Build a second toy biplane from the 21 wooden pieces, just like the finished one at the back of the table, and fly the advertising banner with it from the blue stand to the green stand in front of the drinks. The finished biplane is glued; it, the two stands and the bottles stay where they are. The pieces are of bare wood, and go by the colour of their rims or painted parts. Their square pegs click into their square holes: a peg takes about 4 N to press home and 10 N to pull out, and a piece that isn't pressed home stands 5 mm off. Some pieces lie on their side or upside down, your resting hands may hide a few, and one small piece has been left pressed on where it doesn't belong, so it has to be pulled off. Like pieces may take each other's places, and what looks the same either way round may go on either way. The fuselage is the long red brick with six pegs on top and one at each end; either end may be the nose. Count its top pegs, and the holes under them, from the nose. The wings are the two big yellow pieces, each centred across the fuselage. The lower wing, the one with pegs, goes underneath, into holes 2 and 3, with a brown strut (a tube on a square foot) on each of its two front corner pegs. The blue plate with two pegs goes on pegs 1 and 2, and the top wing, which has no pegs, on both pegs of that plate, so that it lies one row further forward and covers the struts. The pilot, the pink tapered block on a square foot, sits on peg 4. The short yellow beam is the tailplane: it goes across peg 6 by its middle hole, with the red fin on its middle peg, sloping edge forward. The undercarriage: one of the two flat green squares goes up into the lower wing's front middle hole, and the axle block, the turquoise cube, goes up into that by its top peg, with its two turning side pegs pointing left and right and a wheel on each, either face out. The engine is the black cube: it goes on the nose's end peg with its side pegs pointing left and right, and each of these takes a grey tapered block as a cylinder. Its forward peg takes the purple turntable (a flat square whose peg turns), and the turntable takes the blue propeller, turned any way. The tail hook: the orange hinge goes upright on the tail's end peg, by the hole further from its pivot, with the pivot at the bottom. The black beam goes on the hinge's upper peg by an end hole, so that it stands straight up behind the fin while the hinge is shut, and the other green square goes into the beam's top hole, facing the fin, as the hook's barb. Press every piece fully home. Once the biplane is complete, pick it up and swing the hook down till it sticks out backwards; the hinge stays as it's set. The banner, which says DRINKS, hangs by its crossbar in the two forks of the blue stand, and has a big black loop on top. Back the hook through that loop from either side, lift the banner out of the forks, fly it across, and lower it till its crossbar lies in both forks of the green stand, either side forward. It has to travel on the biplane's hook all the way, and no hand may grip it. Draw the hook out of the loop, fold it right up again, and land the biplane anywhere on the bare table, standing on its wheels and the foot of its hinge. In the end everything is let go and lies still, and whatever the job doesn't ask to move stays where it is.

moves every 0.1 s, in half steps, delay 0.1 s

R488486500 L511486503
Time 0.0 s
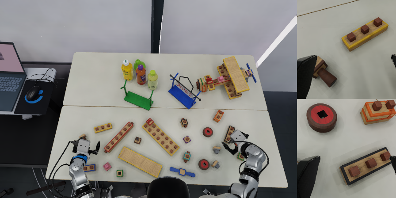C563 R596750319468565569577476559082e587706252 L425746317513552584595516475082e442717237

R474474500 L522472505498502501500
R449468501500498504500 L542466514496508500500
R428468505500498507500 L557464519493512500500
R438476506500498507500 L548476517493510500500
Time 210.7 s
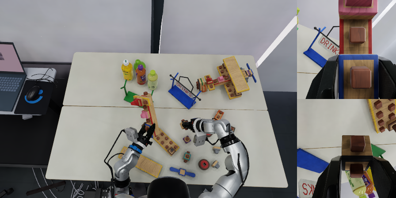C563 R542732331453584528413461470031e578684276 L505702324556497583566442453031e469731252

R484482474480504543490
R485484476479506541490
R484484477477508542490
R482484478477508542490
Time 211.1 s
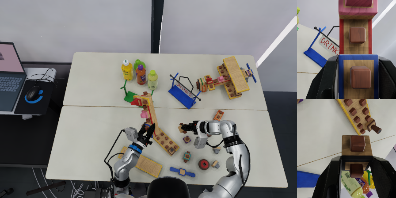C563 R539731325436574518424439479031e579685275 L505702324556497583566441454031e469731252

R481486477477510542490
R480486479477510542490
R480484479477510542490
R481484481479512541490
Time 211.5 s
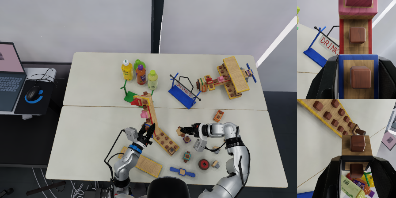C563 R536730321421560513439421494031e580688274 L505703324556497583566441454031e468731252

R480486479479514541490
R481486481478514540490 L500500500
R485486483476514538490e510510486
R485488483475514539490 L502500499
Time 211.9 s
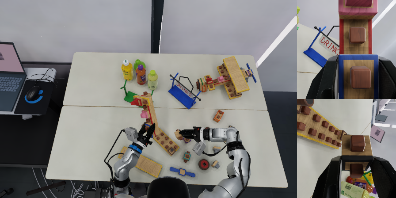C563 R532729316411543512458410511031e582692272 L505703324556497583566441454031e468731252

R487492482475516539490 L502500499498500501490
R484492482475516539490 L500500500e489498502
R483488484476516538490 Le489498502
R484488486474518537490 L503496501
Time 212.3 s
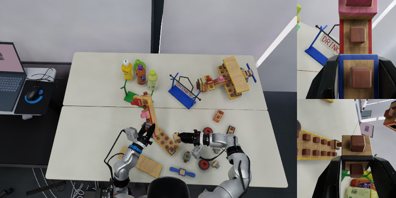C563 R528729312405526515479406528031e583695269 L505703324556498583567441454031e468731252

R487490487474518537490
R487490487474518537490
R487492487474516537490
R487492487474516537490
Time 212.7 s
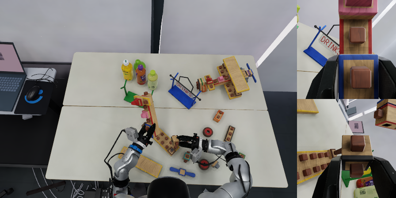C563 R525728309403509521501410544031e584698265 L506703324556498583566441454031e467731252

R485492488473518536490
R485492488473518536490
R485494488473516536490
R488496488473516536490 L500502500500502500490
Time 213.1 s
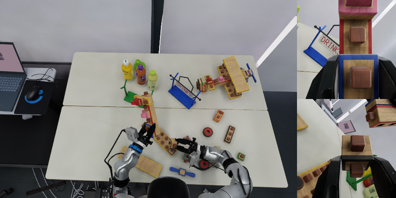C563 R522728306405494531523421557031e585702261 L506703324556498583566441454031e467731252

R487496487471516537490
R488496488471516537490
R486496490471514537490
R486498490470514535490
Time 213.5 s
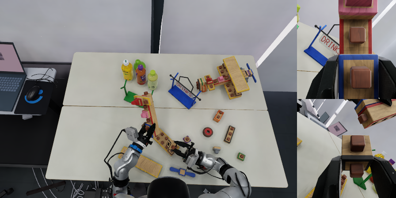C563 R519727304411482541543439566031e585706258 L506703324556498583566441454031e467731252

R488500488470514535490
R487500487470514535490
R492498491481510523490
R493498493481508523490
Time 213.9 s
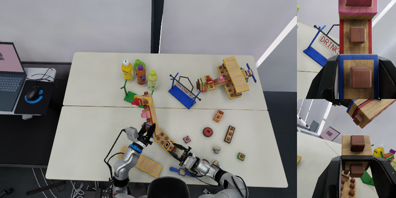C563 R517726302419473552559460570031e583710255 L506703324556498583566441454031e467731252

R490500492480508524490
R492502491480508524490
R491500489480508524490
R489502490477510528490
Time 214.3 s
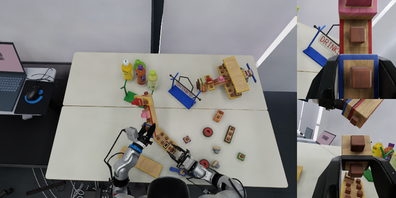C563 R515725302425469558565473571031e582712254 L506703324556498582566441453031e467731252

R489500490481506523490 Le489496502
R495500491490504514490 Le489496502
R499500494494500506490
R499500494
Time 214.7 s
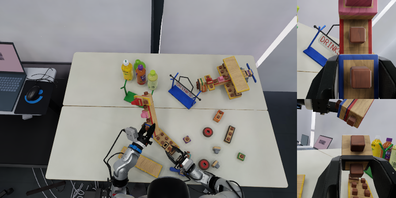C563 R514725301431467564571487569031e580715252 L506703324557498582566441453031e466731252

R497500492
R497498492
R499500494
R498500497
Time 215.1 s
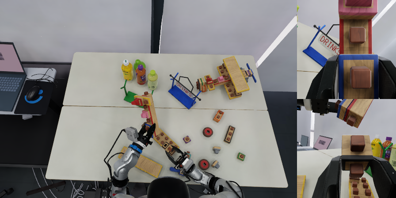C563 R514725301432467565571489569031e580715252 L506703324557498582566441453031e466731252

hold
hold
hold
R493502497491504512490 L500500500498500501490
R490502495481508523490
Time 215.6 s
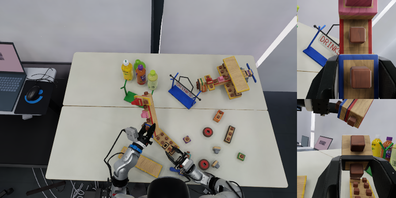C563 R514725301432467565571491569031e580715252 L506703324556498583566441454031e466731252

R485500495475512532490 L500500500
R487498498473512533490
R485498498473512536490
R484500501472512534490 L501498502
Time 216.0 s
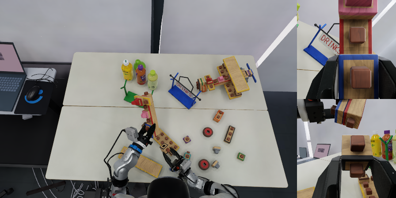C563 R512724300443465574575514564031e576719250 L506703324556499583566440454031e465731252

R473490510479510527490
R467484516485506518490
R466484517491504512490 L500502500498502501490
R476484517494502506490
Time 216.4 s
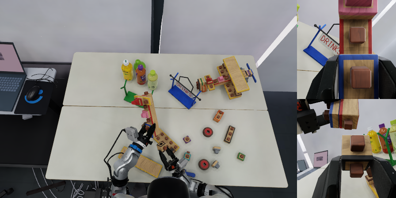C563 R508722302453466582575533557031e572723249 L506703324557499582566441454031e465730253

R485486518
R490484518
R491488515
R491486512
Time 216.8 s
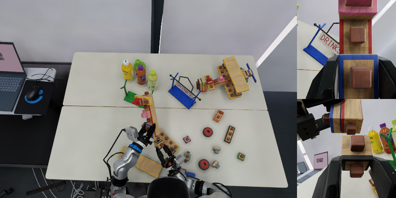C563 R505720305454467583575536556031e570723251 L506703324557499582566441454031e465730253

R491488512
R491486512
R493488511
R495490508
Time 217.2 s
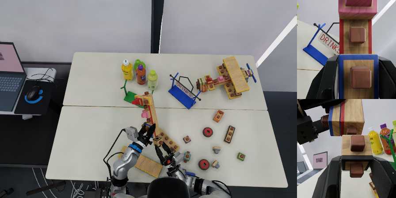C563 R504719308454468583575535556031e570723253 L506703324557499582566440454031e465730253

R498492504
R498494501
R498494501
R498494501
R498494501
R498494501
hold
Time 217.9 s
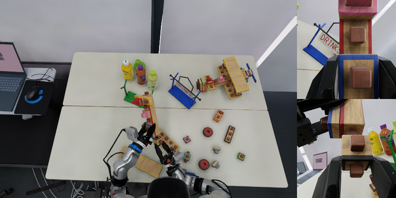C563 R503718308454468583575536555031e570723254 L506703324557500582566440454031e465730253

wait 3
R497498499
R494496499499500503490
R494496501
R497496502
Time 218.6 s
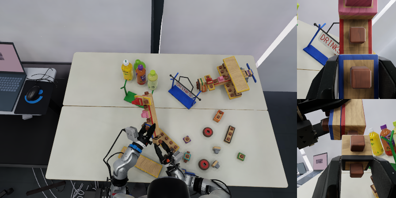C563 R503718308455468583575536555031e569723254 L506703324557500582566440454031e465730253

hold
R501500502
hold
R501500502
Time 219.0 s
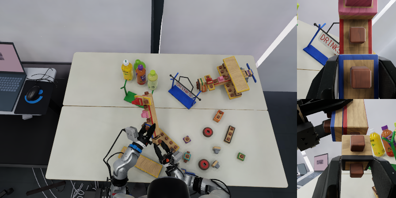C563 R502717309455467583575537555031e569723254 L506703324557500582566440454031e465730253

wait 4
R498500501
R499502503
hold
R499502503
R499498503
hold
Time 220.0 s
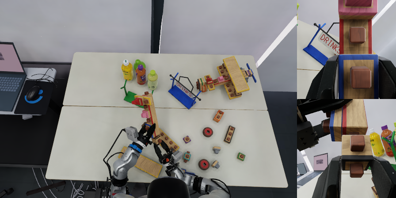C563 R502717309455467583575536555031e569723255 L506703324557500582566440454031e465730253

R499498503
hold
R499498503
R499496503
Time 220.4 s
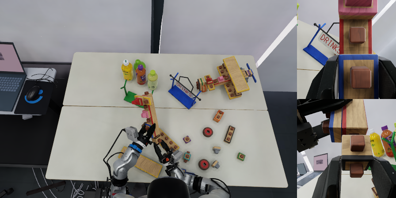C563 R502717309455467583575536555031e569723255 L506703324557500582566440454031e465730253

R499496503
R499496503
hold
hold
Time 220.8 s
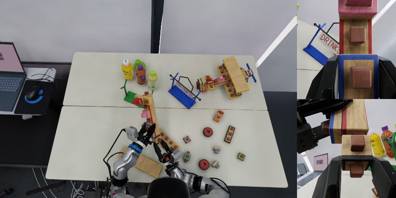C563 R502716310454467583575536556031e569722255 L506703324557500582566440454031e465730253

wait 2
R501494502 L500502500
R500488504501500502490 L502504499
R500484507 L503508498497502499490
R501482509503500505490 L507510496
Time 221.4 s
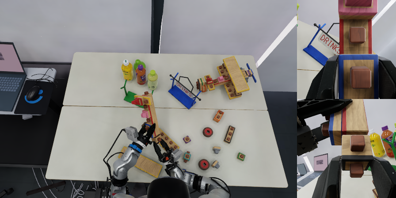C563 R502715310455468583575537555031e569722256 L506703324557499582566440454031e465730253

R504480510503502505490 L510516494495504503490
R504482510505502504490 L510516494495504503490
R504482510505502504490 L509516495495504503490
R504486507 L507514496495504503490
